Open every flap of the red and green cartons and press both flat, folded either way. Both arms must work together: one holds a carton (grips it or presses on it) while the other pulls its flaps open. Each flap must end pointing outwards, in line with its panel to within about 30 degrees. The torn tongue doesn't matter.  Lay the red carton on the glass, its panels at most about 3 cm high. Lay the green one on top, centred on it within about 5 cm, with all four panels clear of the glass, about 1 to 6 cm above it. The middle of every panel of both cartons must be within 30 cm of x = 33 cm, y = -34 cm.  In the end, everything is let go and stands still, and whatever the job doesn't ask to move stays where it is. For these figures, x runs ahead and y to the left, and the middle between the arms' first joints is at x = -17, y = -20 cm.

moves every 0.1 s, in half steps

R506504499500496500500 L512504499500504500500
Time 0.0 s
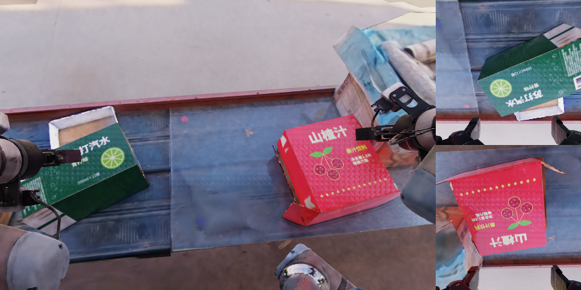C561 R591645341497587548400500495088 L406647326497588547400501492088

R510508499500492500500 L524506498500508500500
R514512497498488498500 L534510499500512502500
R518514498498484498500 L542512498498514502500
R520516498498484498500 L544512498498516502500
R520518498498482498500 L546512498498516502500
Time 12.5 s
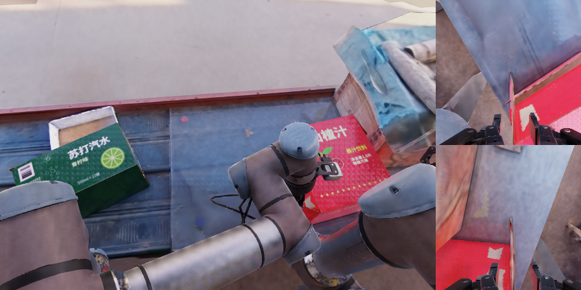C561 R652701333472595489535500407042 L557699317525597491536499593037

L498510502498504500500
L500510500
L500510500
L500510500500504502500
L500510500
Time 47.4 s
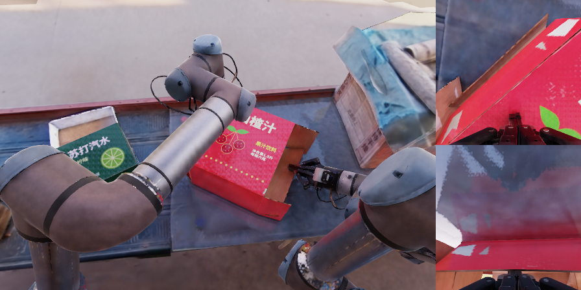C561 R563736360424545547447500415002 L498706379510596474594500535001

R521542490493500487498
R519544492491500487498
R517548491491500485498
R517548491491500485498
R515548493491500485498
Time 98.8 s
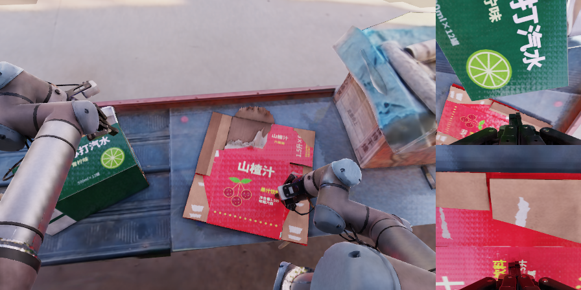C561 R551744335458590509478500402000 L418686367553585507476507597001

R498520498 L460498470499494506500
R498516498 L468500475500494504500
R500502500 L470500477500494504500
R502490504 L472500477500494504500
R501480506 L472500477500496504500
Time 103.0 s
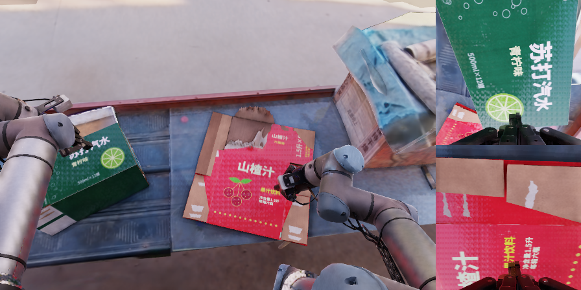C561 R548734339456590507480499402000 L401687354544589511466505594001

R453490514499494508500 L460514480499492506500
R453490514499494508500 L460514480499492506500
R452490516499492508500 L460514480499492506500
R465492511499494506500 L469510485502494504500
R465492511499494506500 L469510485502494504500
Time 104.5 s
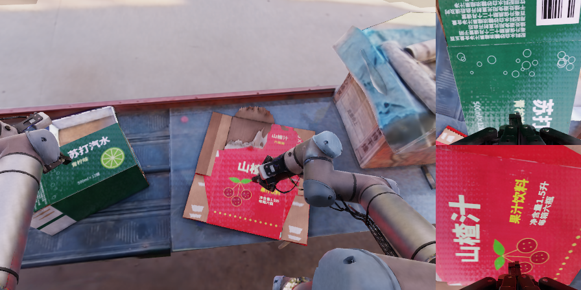C561 R528730345446584501490495401000 L384694346535592515456502590001

R452490516499492510500 L458514480499492506500
R452490516499492510500 L458514478499492506500
R453490514499492508500 L460514478501494506500
R453490514499494508500 L460514478501494506500
R453490514499494508500 L460514480501494506500
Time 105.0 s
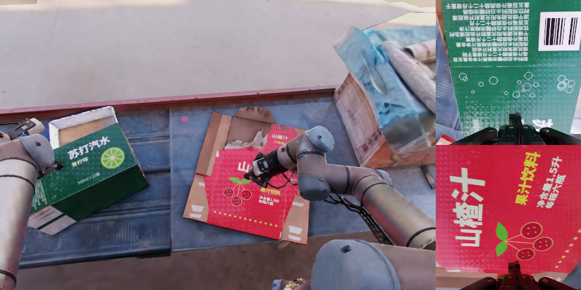C561 R521729347442582498495494400000 L378696342532593516452501588001

R463492511499496506500 L467510485502494504500
R463492511499496506500 L477510490
R463492513499494506500 L486512495
R459492514499494508500 L494514497
R457490514499494508500 L496516500
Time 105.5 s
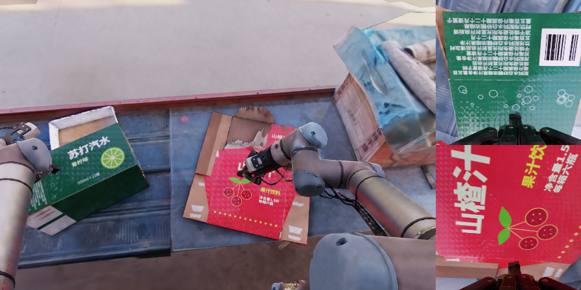C561 R515727349439580497498494400000 L375698341530594517450500587001

R455490514497494508500 L498518500
R453490514497494508500 L498518502
R453490514497494508500 L500518502
R453490514499492510500 L500518502
R463492511499494508500 L500514502
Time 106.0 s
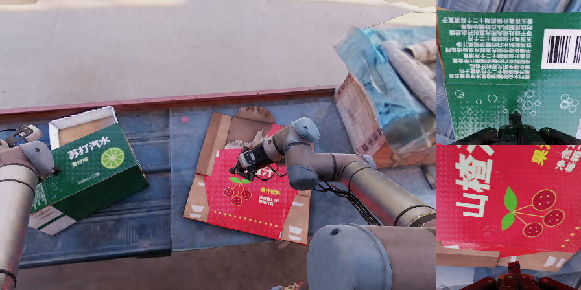C561 R508726351436577494501493400000 L374701341530594517450500587001

R465492511499494508500 L500510502
R463492511499494506500 L500508500
R461492513499494508500 L500508500
R457492514499494508500 L500506500
R455492514499494508500 L500506500
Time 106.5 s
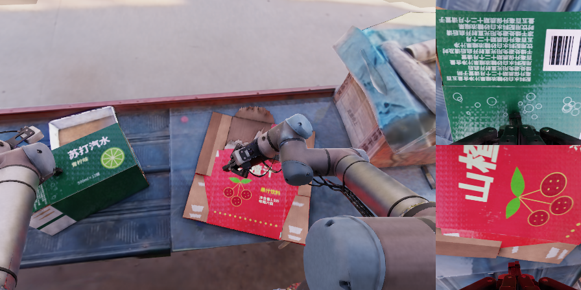C561 R503725353434574491505493400000 L374703341530594517450500587001

R453490514499494508500 L500506502
R453490514499494508500 L500506502
R453490514499494508500 L500508500
R453490514497494508500 L500506500
R453490514497492508500 L500504500
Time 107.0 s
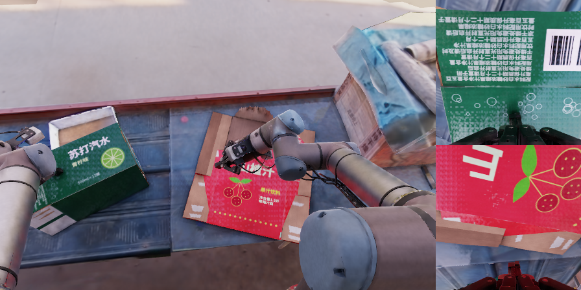C561 R496723355431572489508492401000 L374703341530594518450500587001

R453490514497492508500
R453490514499492510500
R452490516499492510500
R452490516499494510500
R452490516499494508500
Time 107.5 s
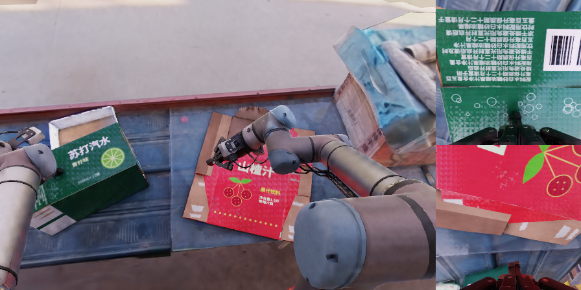C561 R488722358428568485512492401000 L374704341530594518450500587001

R453490514499494508500
R453490514499494508500
R453490514499494508500
R453490514499494508500
R453490514497492508500
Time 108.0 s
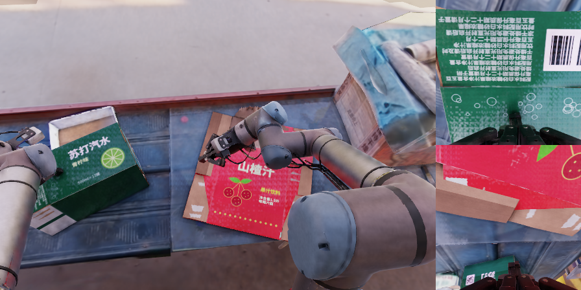C561 R481720360426565483516492402000 L374704341530594518450500587001

R453490514497492510500
R453490514497492510500
R453490514499492510500
R453490514499494508500
R465492511499496506500
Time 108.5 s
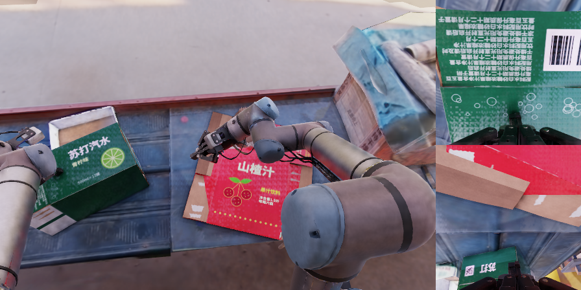C561 R474719362424561479520492402000 L374704341530594518450500587001

R465492511499496506500
R463492511499496506500
R461492513499494508500
R457492514499494508500
R455490514499492508500
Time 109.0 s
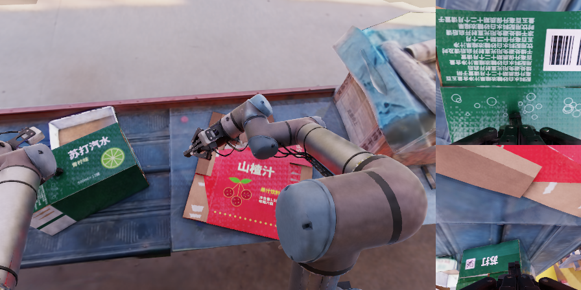C561 R469718364422559477523492403000 L374704341530594518450500587001

R455490514499492508500
R453490514497492508500
R453490514497494508500
R453490514497494510500
R453490514499494510500
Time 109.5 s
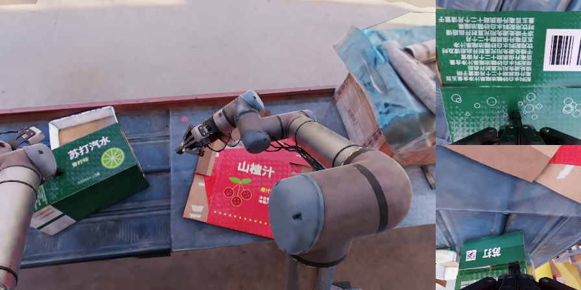C561 R462716366421555474527492404000 L374704341530594518450500587001

R453490514499494510500
R452490516499492508500
R452490516499492508500
R452490516499492508500
R453490514499494508500
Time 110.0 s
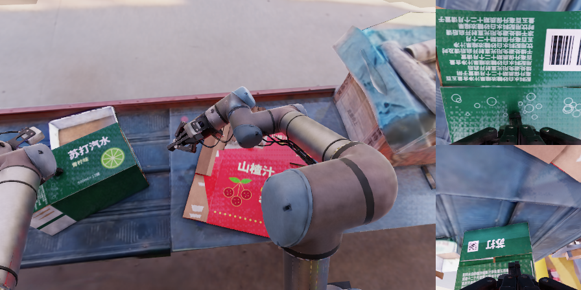C561 R455715368420552470531493405000 L374704341530594518450500587001

R455490514499494508500
R453494512499492510500
R453496510497492510500
R451498510497490512500
R451500508497490512500
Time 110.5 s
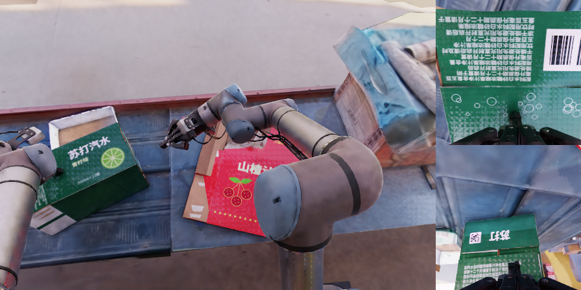C561 R447714370418547467535494406000 L374704341530594518450500587001

R451500508499490512500
R453500506499492512500
R458506502499492512500
R462510497499490512500
R468514493499490512500
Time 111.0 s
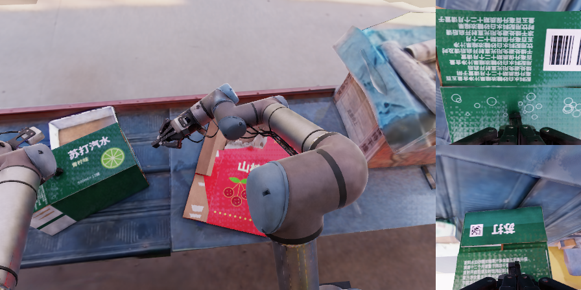C561 R441714370417542462540496408000 L374704341530594518450500587001

R471516491499490512500
R475516492497492512500
R477516492497492510500
R481514492497494508500
R485514493499494508500
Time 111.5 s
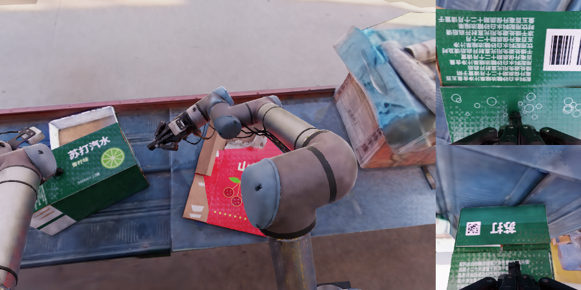C561 R437717369417537458544497410000 L374704341530594518450500587001

R487512493499494508500
R489512493499494508500
R489512493499494506500
R488510495499496506500
R490510495499496506500
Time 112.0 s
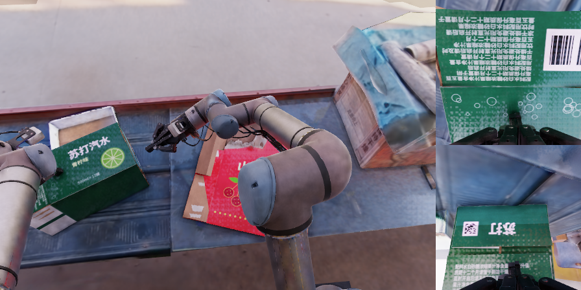C561 R435718368417534456547498411000 L374704341530594518450500587001

R490510495
R492508495
R492508495500498504500
R494506495
R494506497500496504500
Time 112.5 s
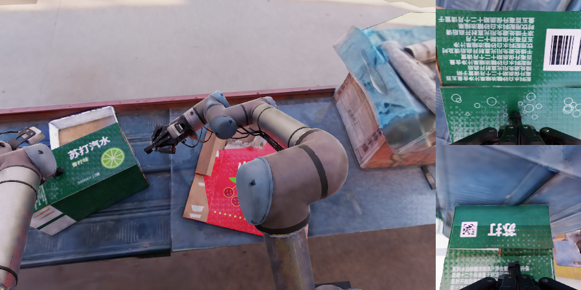C561 R434720367417532455548499412000 L374704341530594518450500587001

R494506497
R494506497
R494506497
R494506497500498504500
R494506497
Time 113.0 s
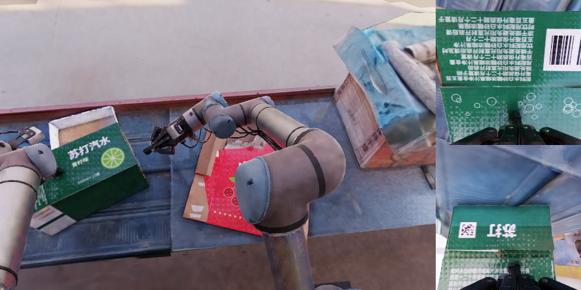C561 R433720367417531453549500413000 L374704341530594518450500587001

R494506497
R494506495500498504500
R496506498
R496504498
hold
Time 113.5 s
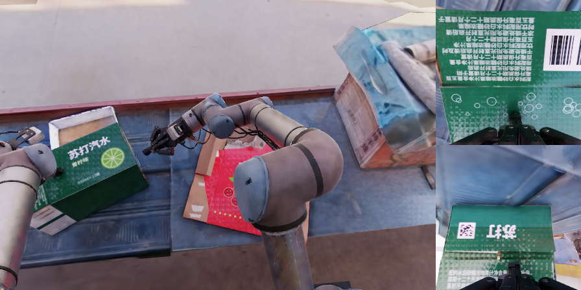C561 R432721367417530453550500413000 L374704341530594518450500587001

hold
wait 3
R491502493
R481504488
R472506481
R466510477
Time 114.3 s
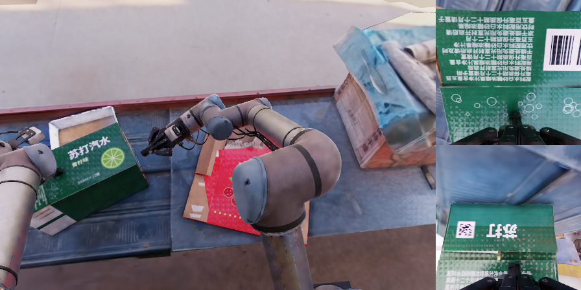C561 R430722366417529453550501413000 L374704341530594518450500587001

R464510477
R462512477
R462512475
R460512474
R460512472
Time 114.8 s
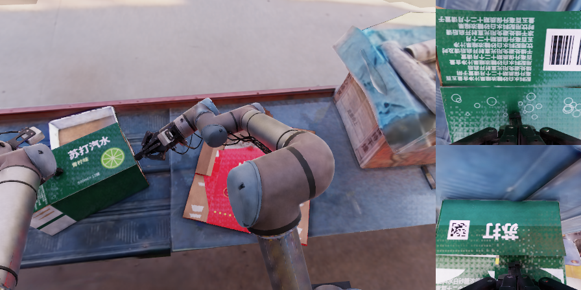C561 R424723362417529453550501413000 L374704341530594518450500587001

R462510475
R470512479
R477512484
R487518491
R494524495
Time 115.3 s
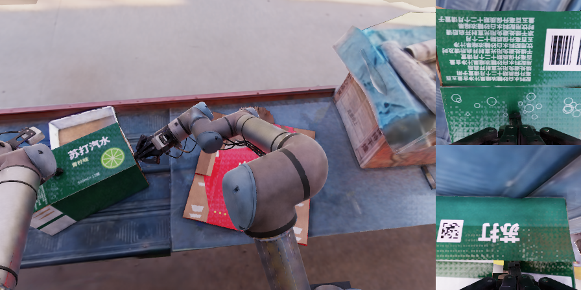C561 R420725360417529453550501413000 L374704341530594518450500587001

R510524503
R521522510500500498500
R527518512
R534518519501500494500
R538520519503500492500
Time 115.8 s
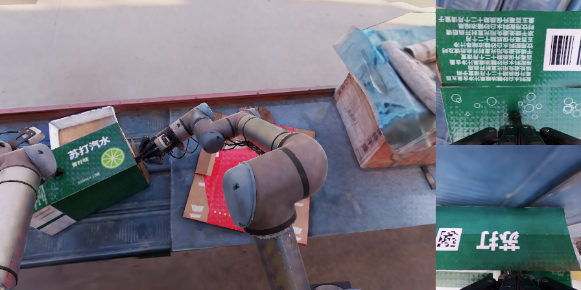C561 R422728361417530452550500413000 L374704341530594518450500587001

R540520522505500490500
R542518524505500490500
R542516524507500491500
R538514521505500490500
R536520521507500489500
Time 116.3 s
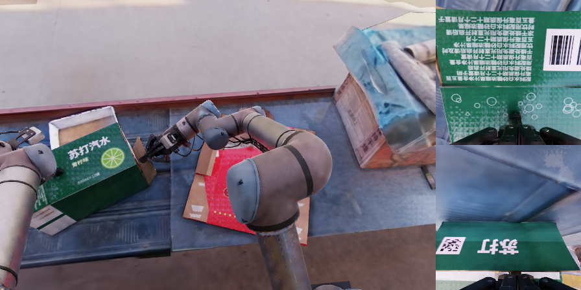C561 R428731364419535453550500413000 L374704341530594518450500587001

R534524519507502489500
R532530519507502487500
R532532519507502487500
R533536517507500487500
R531532517507500487500
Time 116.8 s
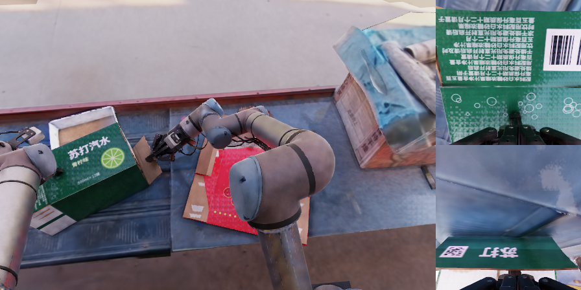C561 R433735366421542455550500413000 L374704341530594518450500587001

R527536514507500487500
R523542512509500485500
R519546510509500485500
R517550508510500483500
R515550507510500483500
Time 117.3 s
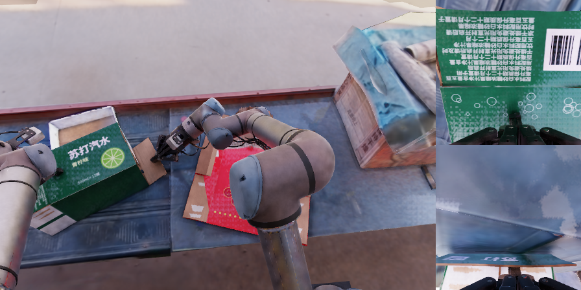C561 R436741368425550457550500413000 L374704341530594518450500587001

R515548507510500483500
R506526501505500490500
R500502498500500498500
R493482493495500506500
R489468491493500511500
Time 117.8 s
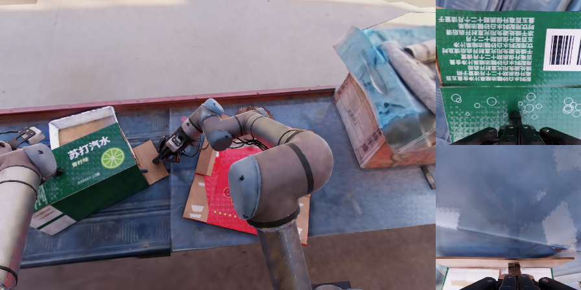C561 R436744369427553458550500413000 L374704341530594518450500587001

R485458491491500513500
R485452493493500515500
R485448493493502515500
R488456495493502513500
R481464492493502511500
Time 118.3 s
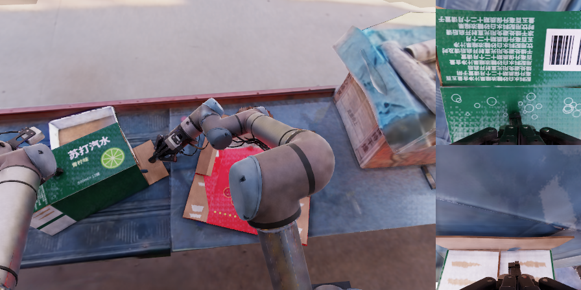C561 R434738367423546456550500413000 L374704341530594518450500587001

R475472488493500511500
R469478483493500511500
R462480479495500512500
R466486481495500510500
R466488479495500510500
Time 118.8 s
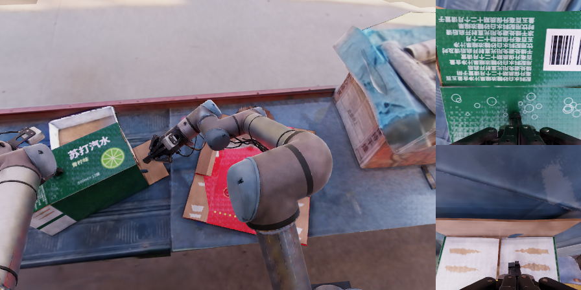C561 R429735365420540454550500413000 L374704341530594518450500587001

R464488479495500510500
R462488479495500510500
R460488476493500511500
R466490481495500510500
R464494481493500511500
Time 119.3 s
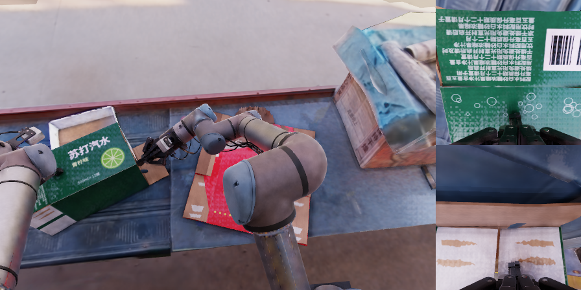C561 R424733361419534453550500413000 L374704341530594518450500587001

R464498479493500513500
R469500483493500513500
R475494486493500513500
R481486490493500513500
R487474493493500513500
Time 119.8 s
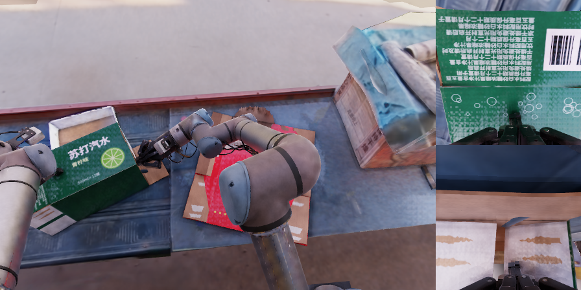C561 R420732359416527452550500413000 L374704341530594518450500587001

R489464493493500513500
R490466495493500509500
R498472498495500508500
R506476503
R517480510
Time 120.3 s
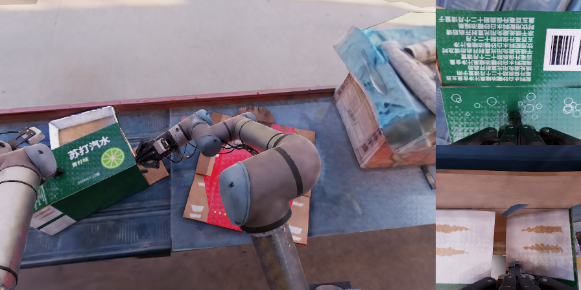C561 R419729358416521451550499413000 L374704341530594518450500587001

R527480516
R532478523
R536476525502502498500
R540476526
R540474526505500494500
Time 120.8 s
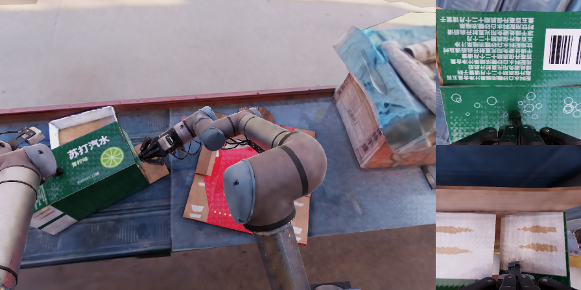C561 R423727361415521451550499413000 L374704341530594518450500587001

R540476524505500494500
R540476524507500493500
R540474526507500491500
R540474526507500491500
R540472526507500489500
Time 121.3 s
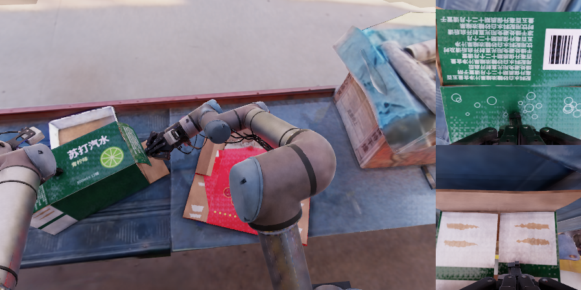C561 R429724364416526452550499413000 L374704341530594518450499587001

R538474523507500489500
R536470521509500487500
R536468521509500487500
R534468519509500485500
R532466519509500485500
